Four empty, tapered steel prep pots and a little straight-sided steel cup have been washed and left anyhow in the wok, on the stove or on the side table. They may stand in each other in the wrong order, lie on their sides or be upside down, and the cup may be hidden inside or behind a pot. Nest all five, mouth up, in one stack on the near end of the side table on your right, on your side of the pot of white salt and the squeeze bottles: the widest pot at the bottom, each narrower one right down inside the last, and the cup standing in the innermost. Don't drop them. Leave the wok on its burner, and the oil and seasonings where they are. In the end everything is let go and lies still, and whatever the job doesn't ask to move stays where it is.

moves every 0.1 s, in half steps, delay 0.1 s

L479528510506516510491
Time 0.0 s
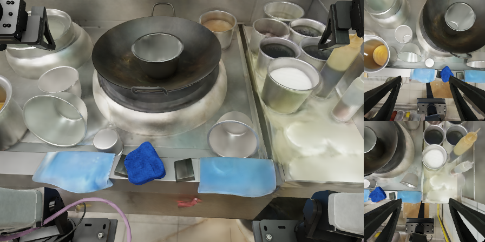C553 R578561338499587548600501502090 L427562342499588548600501500090

L459558519513530521491
L434592533523552536482
L421598552535570547486
L412596570545584553479
L408590584551592559486
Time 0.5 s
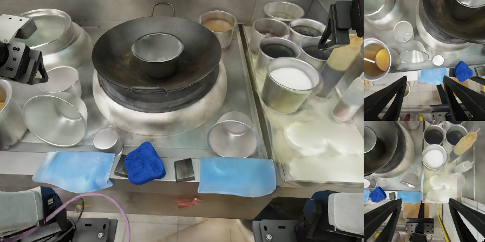C553 R578561338499587548600501502090 L415586342498587549596515478062

L408586592556598563483
L409588594556600565489
L409588591557602567494
L409584591558602568500
L424560581556590563500
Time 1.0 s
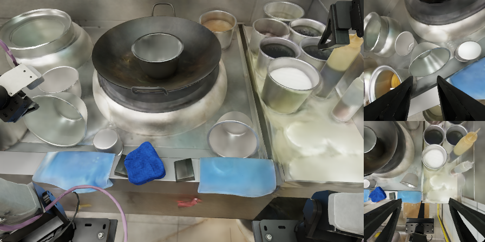C553 R578561338499587548600501502090 L395614352506575566566546441045

L442540568550576555500
L470498552541554542500
L484474540532536528500
L493464529524522516500
L497472521518514508500
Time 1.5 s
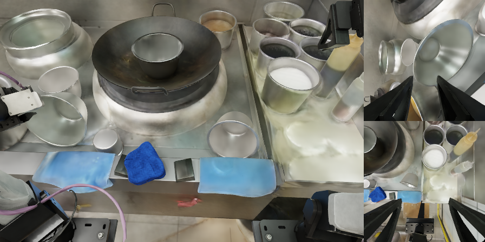C553 R578561338499587548600501502090 L388622359511565575535568435045

L499480514511510504500
L499484511508506501500
L499488508507504499500
L501494504
hold
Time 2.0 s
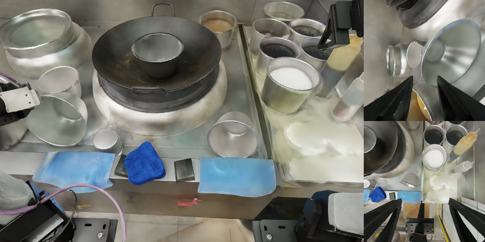C553 R578561338499587548600501502090 L388619361513561578531572438045

hold
hold
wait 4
L500514521500500500494
L498526541500500500494
L499532554
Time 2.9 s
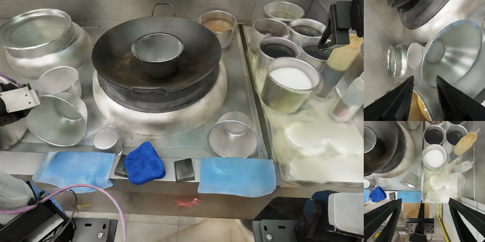C553 R578561338499587548600501502090 L388621362514561578531572438040

L501530560
L498516547503496503500
L493510532501494504500
L492502518501492504500
L492500512500494503500
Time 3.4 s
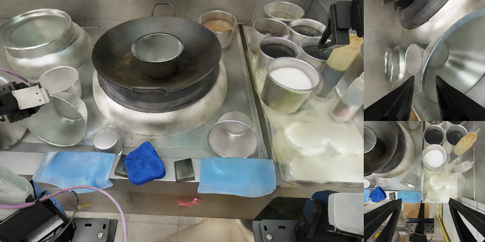C553 R578561338499587548600501502090 L389626370516560579531572439040

L494500508500494503461
L497502505498496501461
L498502504497496503484
L501500504498498501495
L501500504498498501495
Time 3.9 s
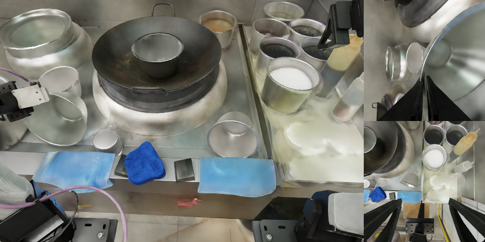C553 R578561338499587548600501502090 L388626370514560579531573439006

L500500503498498501495
hold
hold
hold
hold
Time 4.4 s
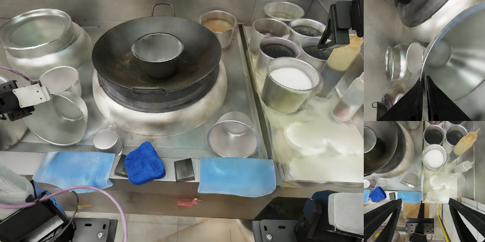C553 R578561338499587548600501502090 L388626371513560579532573439006

R470518486491504508489 L499468498
R440536470483506514489 L499436498
R399562450472510526478 L508396494496498498495
R378574431465518533483 L515356490499496498495
R369578420460524537475 L550356473488488492495
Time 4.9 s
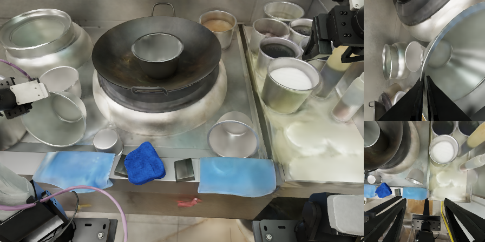C553 R564569333490592538599510503064 L388618369512565575533569435006

R367578419456528538483 L585382449474478482495
R369578420456532538489 L623428416456466470495
R365576426456534540500 L640462393443456462495
R384560441465532536500 L643480381437450460495
R403542457472530532500 L641490372432444458495
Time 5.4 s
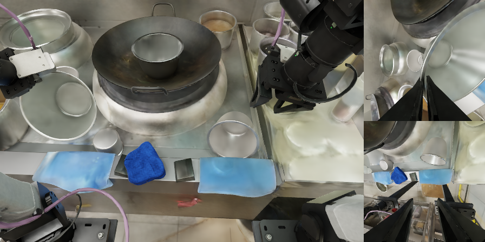C553 R537587317474596512596527488045 L411599359508579561549550429006

R441516480484524524500 L639498376432442461495
R467502492492518515500 L638496385436442465495
R486494496496512511500 L641494400443444470495
R493494495497506505500 L643492412450444472495
R496496493 L646496425451442473495
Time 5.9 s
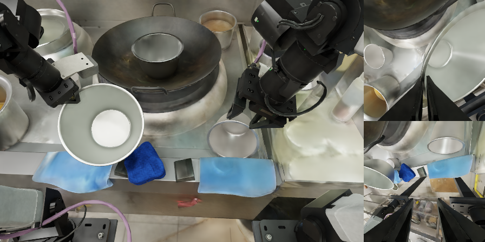C553 R530589316467594510591535477045 L442601340513595528571511431006

R498498491 L648498434452442475495
R498498491 L653496448447438472495
R501498492 L656496458439434468495
R502498493 L636492471441436468495
R502500493 L618486475447442469495
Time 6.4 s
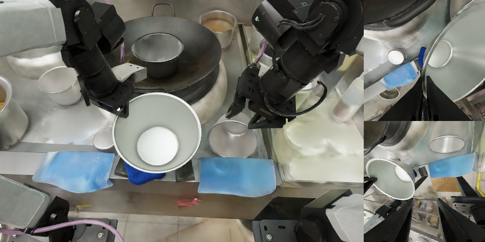C553 R529588316466593510590536476045 L473603332519598502587484454006

R502502496 L573480477464458476495
L541478481476474481495
L520480480484486485495
L515482484488494486495
L514482485491496487495
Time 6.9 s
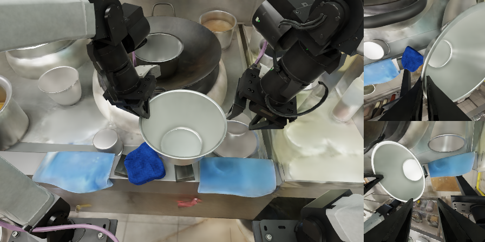C553 R530589315466594509590535476045 L480603331525597494593474473006

L515482487492498488495
L512484490495500488495
L510486494497500490495
L507490496499500493495
L503492497
